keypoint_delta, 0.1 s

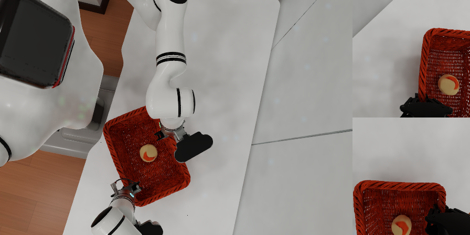R -151 772 -98, -13 99 10, -89 -7 -44, 15. L -24 770 73, -6 100 -3, -89 -7 -44, 15. Camera 892, 0 99 16, 100 0 0

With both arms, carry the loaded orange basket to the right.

R516499469483499490513501498 L482500487515501503485499494
